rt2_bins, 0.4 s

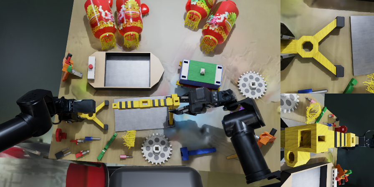R 361 -103 113, -6 89 -46, 100 7 0, 26. L 346 265 26, 0 -26 -97, -100 1 0, 26. Camera 155 20 1162, 24 0 -97, 0 -100 0

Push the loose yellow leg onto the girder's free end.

0 128 128 128 128 128 128 255 127 128 158 128 128 128 255
